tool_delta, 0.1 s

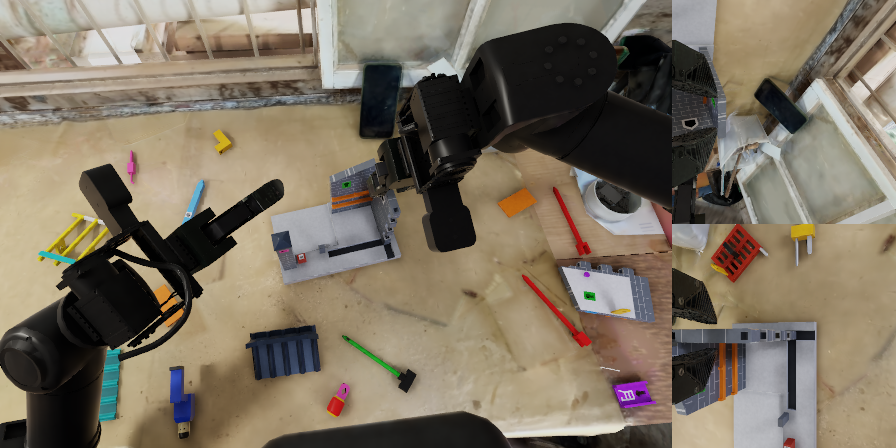R 91 550 307, -7 97 24, -97 -1 -24, 25. L -91 484 267, 54 41 74, 62 -78 -3, 30. Camera 718, 0 91 40, 100 0 0

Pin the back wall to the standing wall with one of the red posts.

R498499488500499500501 L500500500500500500501
